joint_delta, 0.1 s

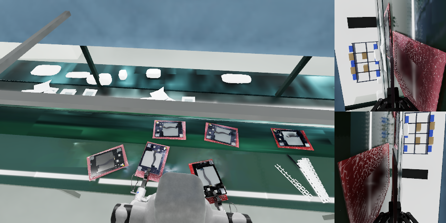R joints -71 8 13 -116 -88 -20 -37, 189 -250 64, 95 26 -17, 17 4 98, 6. L joints 54 10 2 -122 86 -1 12, 306 196 62, 97 -18 -18, -17 3 -98, 6. Camera -61 48 1188, 63 4 -77, 7 -100 1

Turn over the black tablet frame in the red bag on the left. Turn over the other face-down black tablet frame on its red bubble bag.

R513518504521499489499494 L491506499529498492526494
